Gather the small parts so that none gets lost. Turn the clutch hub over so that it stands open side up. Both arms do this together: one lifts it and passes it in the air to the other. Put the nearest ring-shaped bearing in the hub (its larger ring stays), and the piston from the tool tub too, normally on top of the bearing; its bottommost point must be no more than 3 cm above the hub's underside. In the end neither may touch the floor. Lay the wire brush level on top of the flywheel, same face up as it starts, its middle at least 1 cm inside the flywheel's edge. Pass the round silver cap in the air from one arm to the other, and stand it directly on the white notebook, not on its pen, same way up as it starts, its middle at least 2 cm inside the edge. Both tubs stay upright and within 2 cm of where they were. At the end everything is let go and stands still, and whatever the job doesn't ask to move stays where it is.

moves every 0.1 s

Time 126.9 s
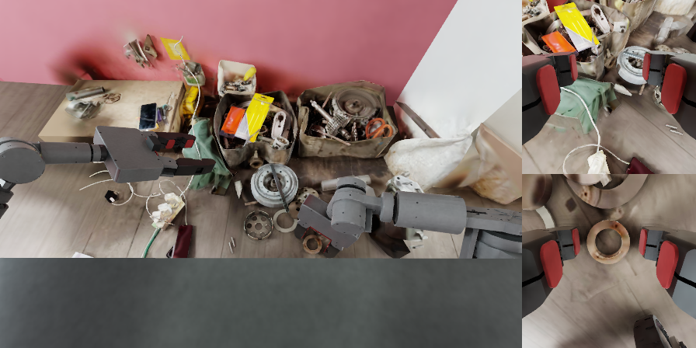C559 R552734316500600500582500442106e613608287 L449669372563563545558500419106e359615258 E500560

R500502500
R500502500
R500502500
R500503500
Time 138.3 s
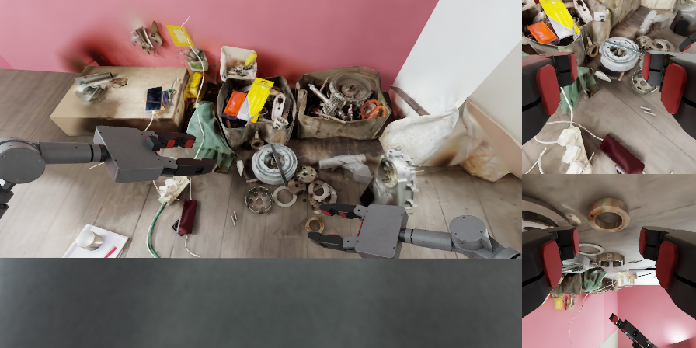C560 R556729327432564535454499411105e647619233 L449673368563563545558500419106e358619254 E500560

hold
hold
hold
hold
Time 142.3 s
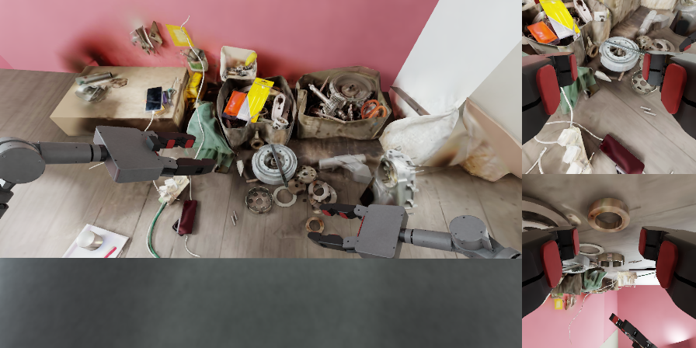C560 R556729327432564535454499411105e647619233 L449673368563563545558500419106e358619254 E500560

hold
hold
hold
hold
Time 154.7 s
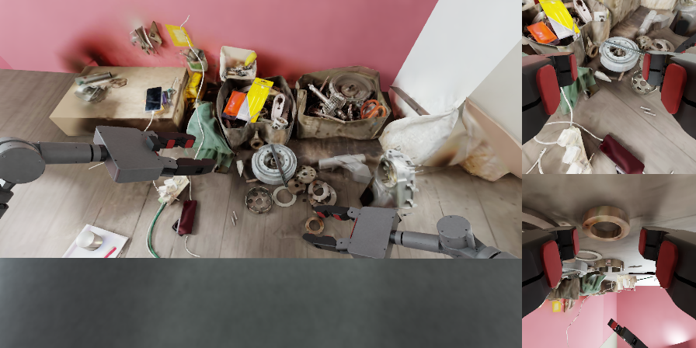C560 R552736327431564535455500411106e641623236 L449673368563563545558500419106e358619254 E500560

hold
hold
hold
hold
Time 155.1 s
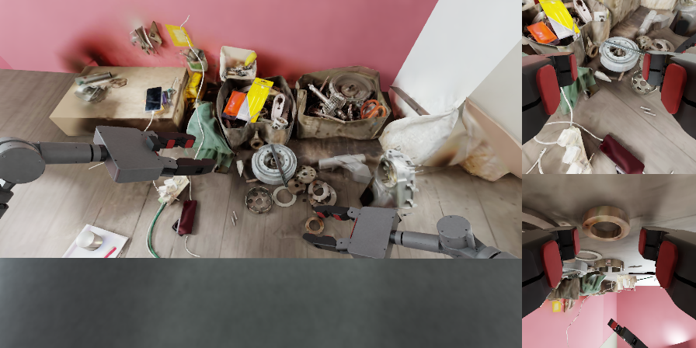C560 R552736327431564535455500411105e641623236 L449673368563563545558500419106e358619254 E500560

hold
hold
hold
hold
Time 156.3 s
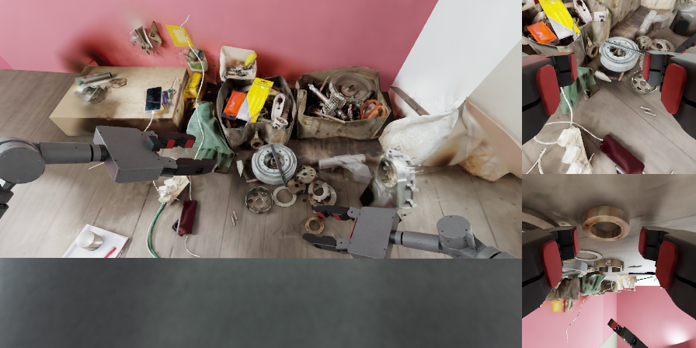C560 R552736327431564535455500411105e641623236 L449673368563563545558500419106e358619254 E500560

hold
hold
hold
hold
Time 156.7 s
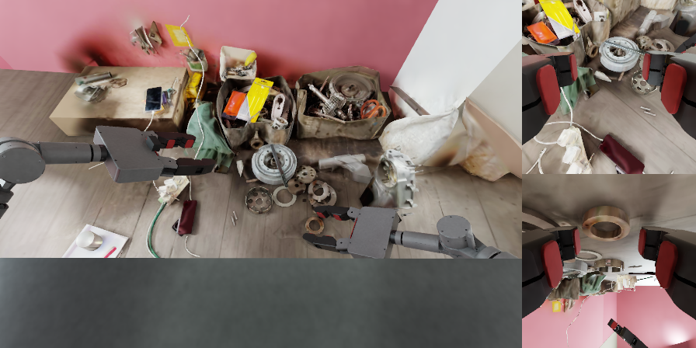C560 R552736327431564535455500411105e641623236 L449673368563563545558500419106e358619254 E500560

hold
hold
hold
hold
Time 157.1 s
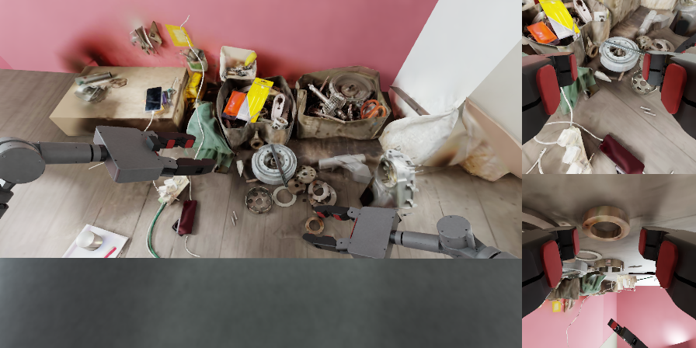C560 R552736327431564535455500411106e641623236 L449673368563563545558500419106e358619254 E500560

hold
hold
hold
hold
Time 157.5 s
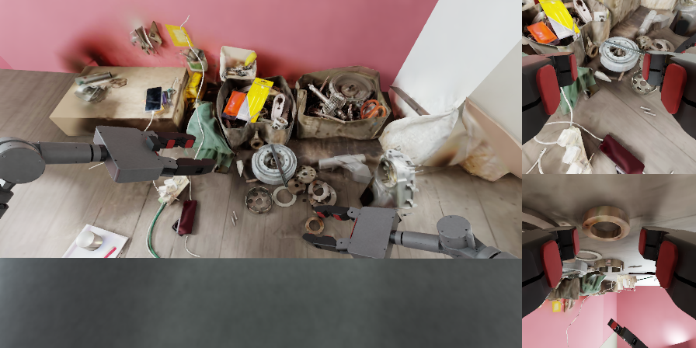C560 R552736327431564535455500411105e641623236 L449673368563563545558500419106e358619254 E500560

hold
hold
hold
hold
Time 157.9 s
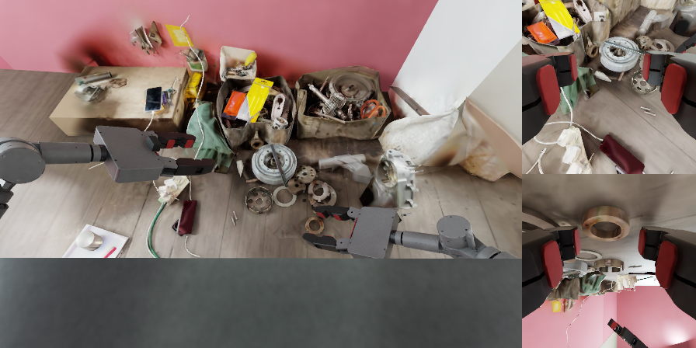C560 R552736327431564535455500411104e641623236 L449673368563563545558500419106e358619254 E500560

hold
hold
hold
hold
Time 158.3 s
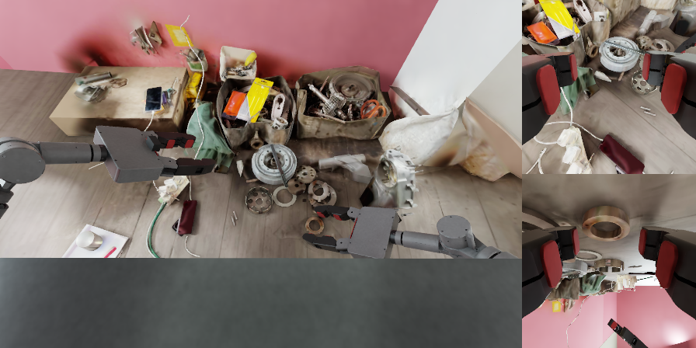C560 R552736327431564535455500411106e641623236 L449673368563563545558500419106e358619254 E500560

hold
R501500501499500500487
R501500501499500501487
R501500501500501501487
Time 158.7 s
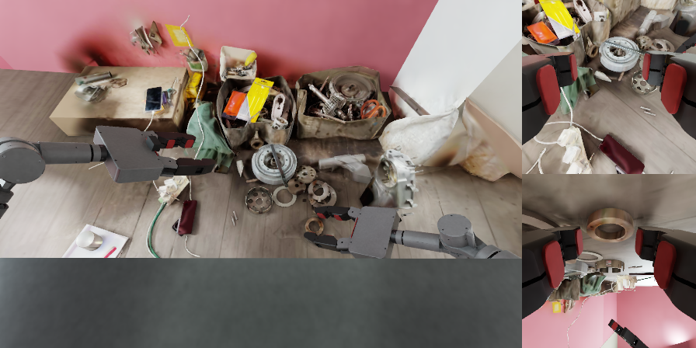C560 R553736328431564534455499411086e641623237 L449673368563563545558500419106e358619254 E500560

R500500502500501500487
R500501501500500500487
R501500501500500500487
R500501500500500500487
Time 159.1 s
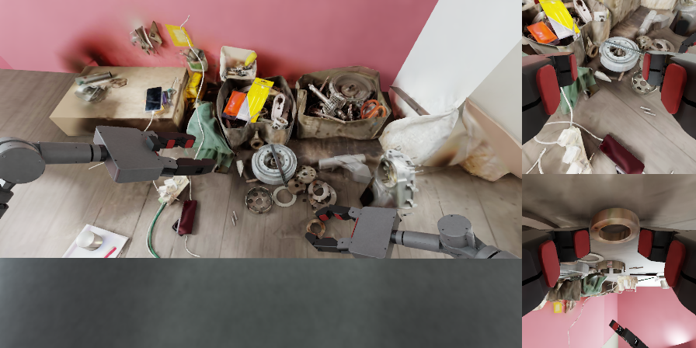C560 R554737328432564535454500411057e640623236 L449673368563563545558500419106e358619254 E500560

R501502500500500500487
R500501500500500500493
R499500500500499500493
R500500500500500500487
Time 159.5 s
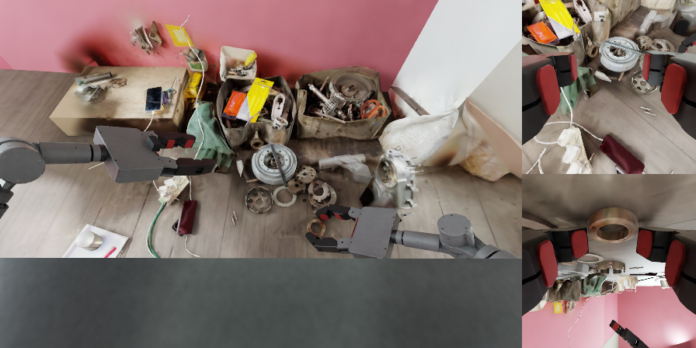C560 R554737328431564535454499411054e640623237 L449673368563563545558500419106e358619254 E500560

R500499500500500500487
R500500500500500500493
R500500500500500500493
R500499500500500500493
hold
R500495500
R500490500
R492486501
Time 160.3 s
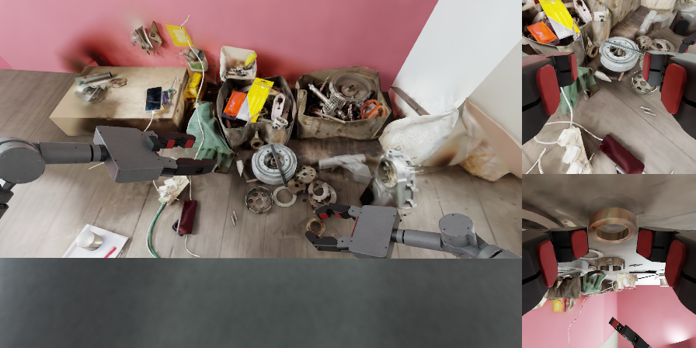C560 R553735328431564535454499411054e641622236 L449673368563563545558500419106e358619254 E500560

R484483501
R475481502
R472482504
R470485508
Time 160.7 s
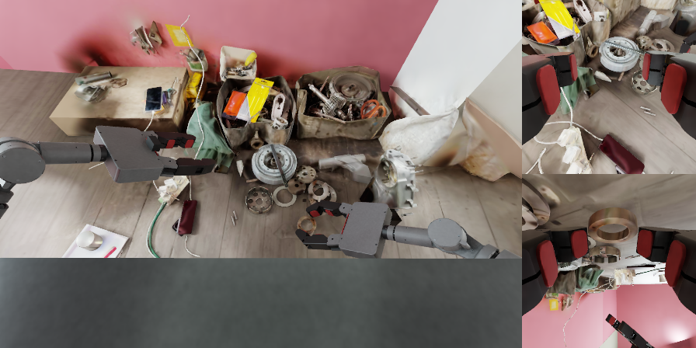C560 R543728328431564534455498411054e644620237 L449673368563563545558500419106e358619254 E500560

R466486513
R463489518
R460491521
R460493522
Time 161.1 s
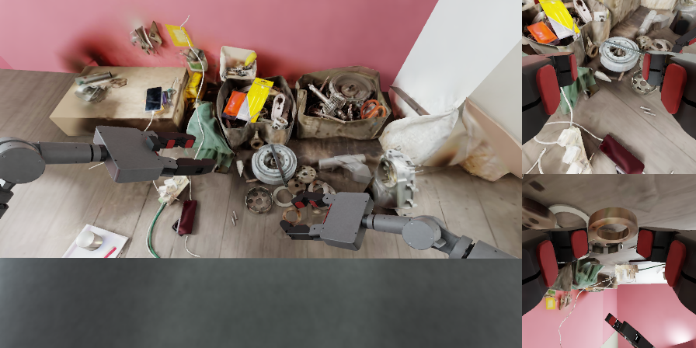C560 R527723336432564535454499411054e636623245 L449673368563563545558500419106e358619254 E500560

R461493523e468511516
R465496523e468509517
R464497522
R468499523
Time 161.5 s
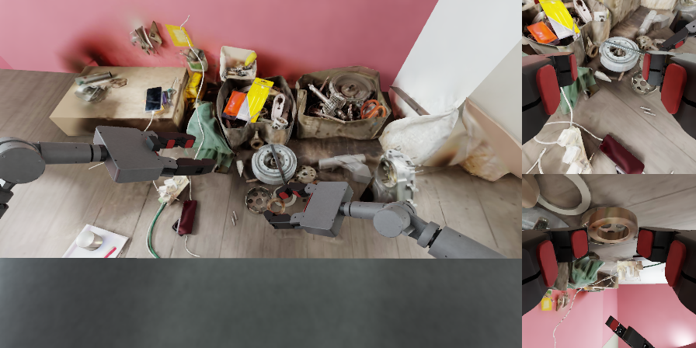C560 R512723345432565534454499411054e623626253 L449673368563563545558500419106e358619254 E500560

R470500524
R470501524
R471502524
R479503518
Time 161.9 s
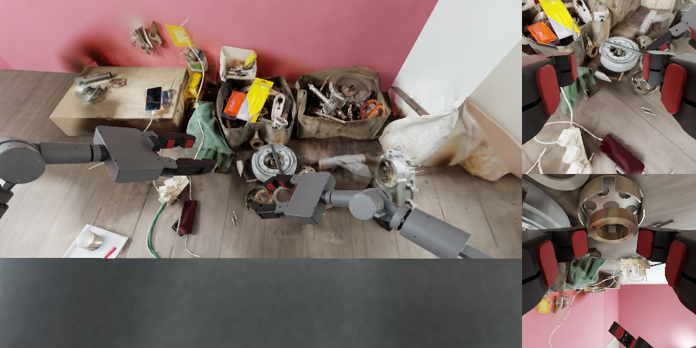C560 R501724355432565534454499411054e612625263 L449673368563563545558500419106e358619254 E500560

R485502513
R491499507
R498500502
hold
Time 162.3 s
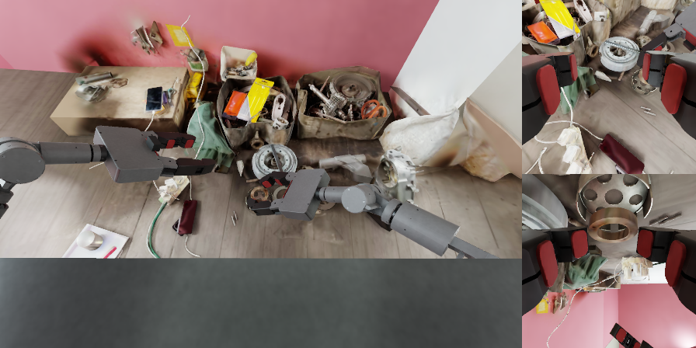C560 R498724357432564534454499411054e607624266 L449673368563563545558500419106e358619254 E500560

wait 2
R500505500501500499490
R500510499
R499511499
R500511499
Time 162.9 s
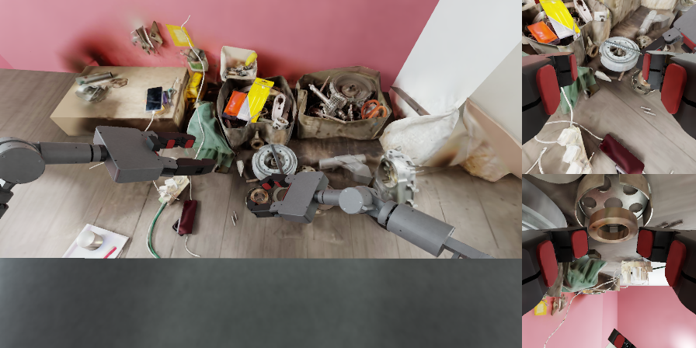C560 R498729357432565535455500411054e605625266 L449673368563563545558500419106e358619254 E500560

R500505499500499500515
R499498501500500501515
R499496501500500501537
R500496500500500500522
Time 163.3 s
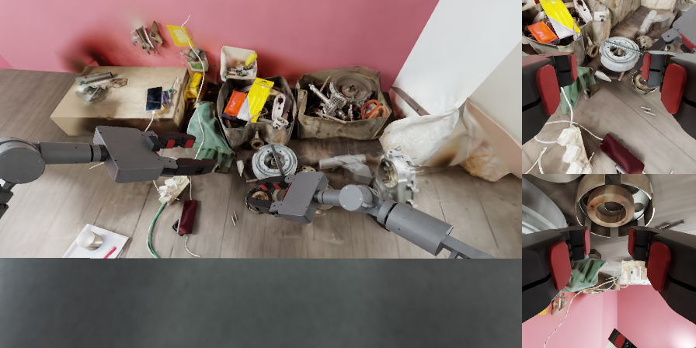C560 R497728357432564535455500411081e605624266 L449673368563563545558500419106e358619254 E500560

R500493500500500500519
R500492500500500500511
R503492491500500500507
R505491480500500500507
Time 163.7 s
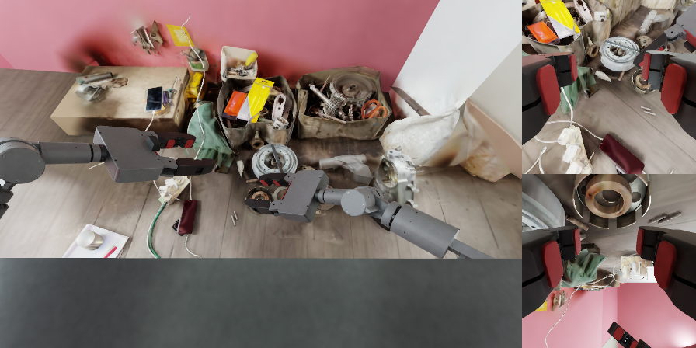C560 R497723355431563535455500411099e609625264 L449673368563563545558500419106e358619254 E500560

R512491473500500499506
R521494469499500499508
R530501475498500499500
R535505483497499499500
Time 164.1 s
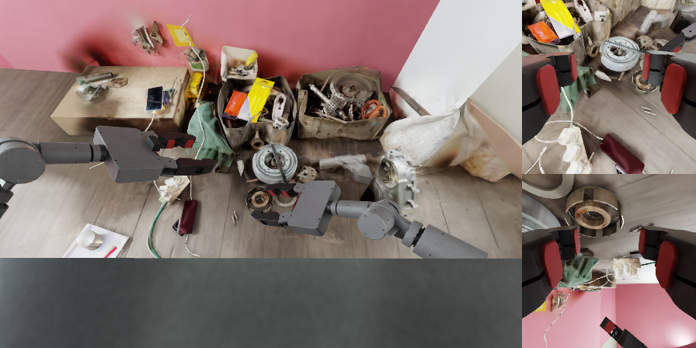C560 R506723344432565533455498411105e620627254 L449673368563563545558500419106e358619254 E500560

R536508486497500500500
R536508488497500500500
R525514496
R515520504
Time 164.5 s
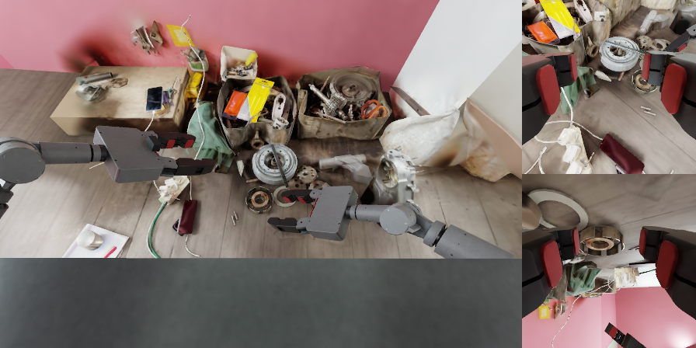C560 R520729340432567531456496410106e628625253 L449673368563563545558500419106e358619254 E500560

R507517507
R501512506
R500506503
hold
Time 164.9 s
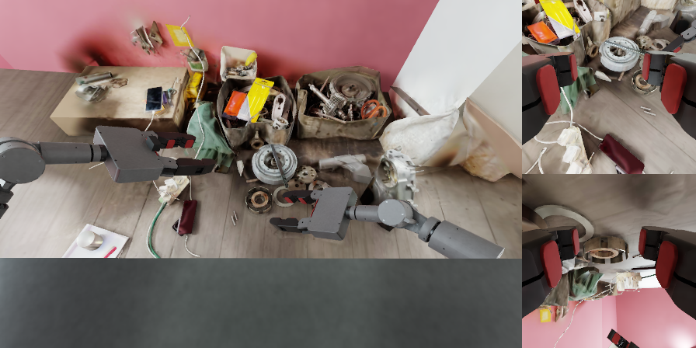C560 R521733342432567530456496410105e625625255 L449673368563563545558500419106e358619254 E500560

hold
hold
hold
hold
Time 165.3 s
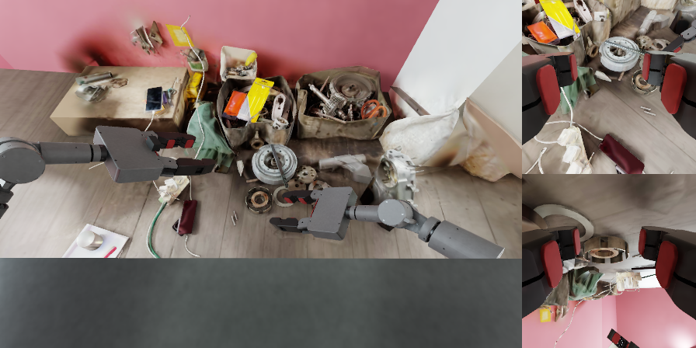C560 R521733342432567530456496410105e625625255 L449673368563563545558500419106e358619254 E500560

hold
hold
hold
hold
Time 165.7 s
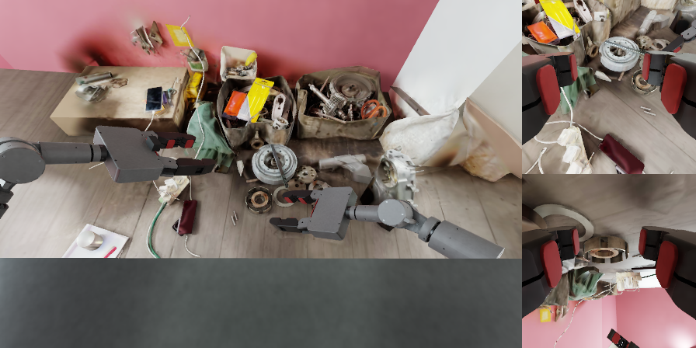C560 R521733342432567530456496410106e625625255 L449673368563563545558500419106e358619254 E500560

hold
hold
hold
hold
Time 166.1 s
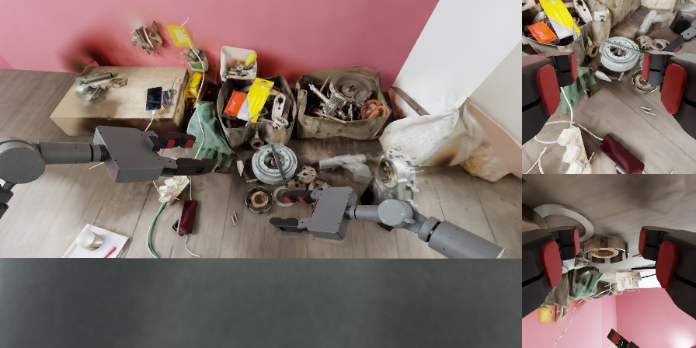C560 R521733342432567530456496410105e625625255 L449673368563563545558500419106e358619254 E500560

hold
hold
hold
hold
